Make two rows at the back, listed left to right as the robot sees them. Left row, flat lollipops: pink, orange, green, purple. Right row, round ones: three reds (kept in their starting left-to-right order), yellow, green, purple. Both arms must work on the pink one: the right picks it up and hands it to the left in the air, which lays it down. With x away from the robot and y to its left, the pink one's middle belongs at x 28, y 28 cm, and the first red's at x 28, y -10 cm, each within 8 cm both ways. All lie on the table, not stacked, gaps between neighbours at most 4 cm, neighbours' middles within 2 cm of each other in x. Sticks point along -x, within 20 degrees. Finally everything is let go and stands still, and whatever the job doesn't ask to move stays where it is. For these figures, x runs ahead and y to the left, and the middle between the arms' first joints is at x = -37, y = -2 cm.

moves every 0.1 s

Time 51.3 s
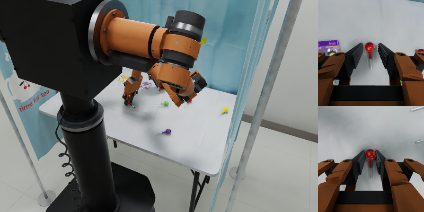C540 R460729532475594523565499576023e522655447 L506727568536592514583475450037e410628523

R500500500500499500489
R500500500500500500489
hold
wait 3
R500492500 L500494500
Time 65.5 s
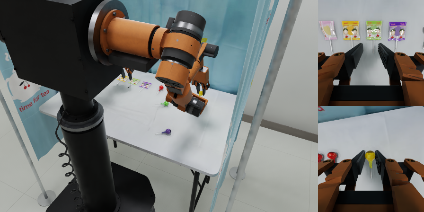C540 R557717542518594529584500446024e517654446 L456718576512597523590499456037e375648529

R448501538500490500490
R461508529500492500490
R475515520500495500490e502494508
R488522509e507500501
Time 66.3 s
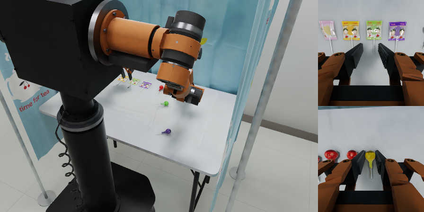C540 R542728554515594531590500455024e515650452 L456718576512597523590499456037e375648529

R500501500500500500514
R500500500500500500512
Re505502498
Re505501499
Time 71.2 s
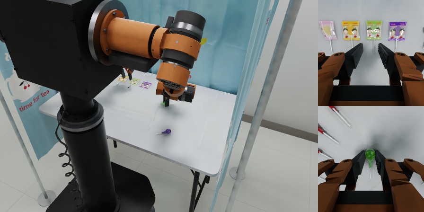C540 R512728529499600500531500405023e508649452 L456718576512597523590499456037e375648529

R502473501500499500490
R503464501500498499490
R520476510501489498490
R536492517501479497490e535490512
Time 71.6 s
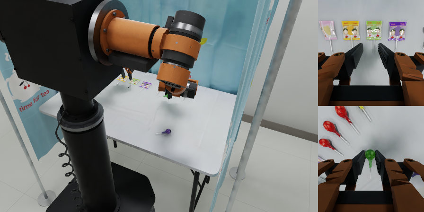C540 R517717532501600501544500410023e512647455 L456718576512597523590499456037e375648529

R551496522502473496490e543488513
R560497525503469496490
R560497526504469496490
R559497527504469497490
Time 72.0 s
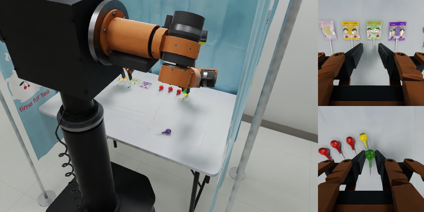C540 R542716542505600507581500442023e529641460 L456718576512597523590499456037e375648529

R544507519503479498490
R529515512502487499490
R513521506501493499490
R501525503
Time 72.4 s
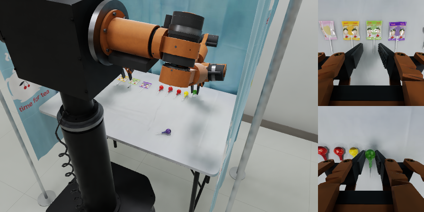C540 R553723547505599511590500457023e536637462 L456718576512597523590499456037e375648529

R500518500
R500509500
R500504500500500500515
R500500500500500500515
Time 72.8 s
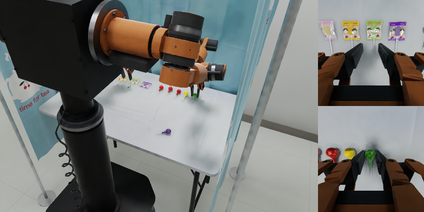C540 R553727547506599511590499457025e536637462 L456718576512597523590499456037e375648529

R500500500500500500512
hold
hold
hold
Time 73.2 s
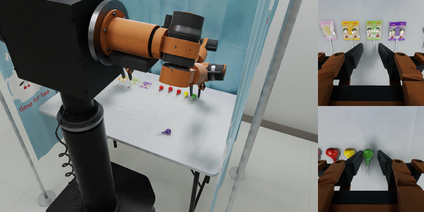C540 R553727547506599511590499457036e536637462 L456718576512597523590499456037e375648529

R500493500
R499486500
R498480498500501500500
R497476495500502500500
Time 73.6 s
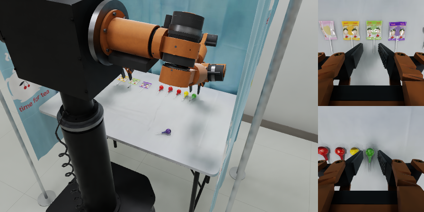C540 R552719547506599511590499457036e535639460 L456718576512597523590499456037e375648529

R488486478500508500509
R480497463501515500509
R473503451501518500507
R470503444500519500500
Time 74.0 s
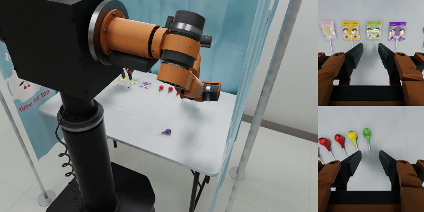C540 R544717530509599511577500436044e529652447 L456718576512597523590499456037e375648529

R470503445500519499500e466533459
R472503449501518499500e464527461
R480503466500512500500
R489502482500506500500
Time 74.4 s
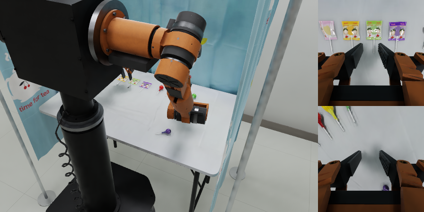C540 R534718512512599508561499421044e518662433 L456718576512597523590499456037e375648529

R496500494
R499500498
hold
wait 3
R494502493500502500500e493502495
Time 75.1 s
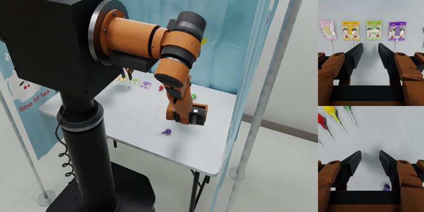C540 R533718511513599509559500419044e515663430 L456718576512597523590499456037e375648529

R480505475500508499500e474509480
R466505454500516499500e452513463
R459501437501523499500e438511450
R462496431501526499500e436504447
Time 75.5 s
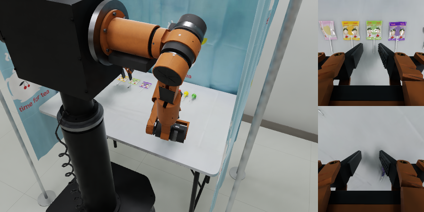C540 R520718490517598507534500406044e497667416 L456718576512597523590499456037e375648529

R470494436499523500500e445497455
R483494458499515501500e465495472
R493498483500506501500e487498489
R498500497
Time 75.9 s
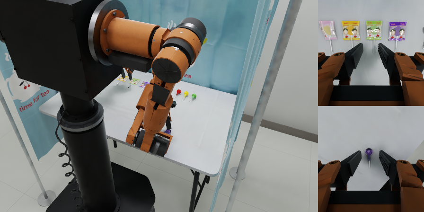C540 R513717474517599502516499401044e484666404 L456718576512597523590499456037e375648529

hold
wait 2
R500504501
R500507502
R500515503499500499500e518506498
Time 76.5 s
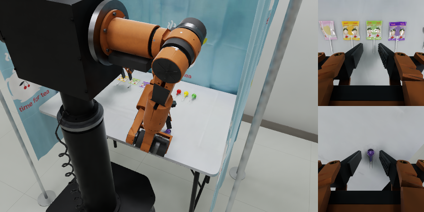C540 R513719476517598503515500401044e484667404 L456718576512597523590499456037e375648529

R500522504e523508496
R503523502
R501522500
R500515499
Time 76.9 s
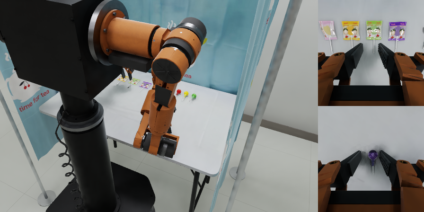C540 R514727477518598503516500401044e490669402 L456718576512597523590499456037e375648529

R499508499e514504497
R500503500500501500467e514504499
R501501499500500500467
R500500500500500500478
